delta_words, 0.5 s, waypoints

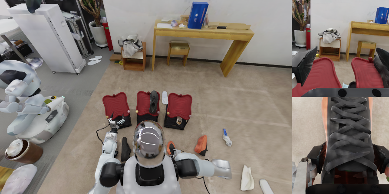R 309 1499 393, -4 88 47, 100 0 9, 63. L -254 960 611, 12 -19 97, 99 -7 -13, 94. Camera 1557, 0 77 64, 100 0 0

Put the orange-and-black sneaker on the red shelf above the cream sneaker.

R right 2 up 62 near 1 tipaway 0 close 41
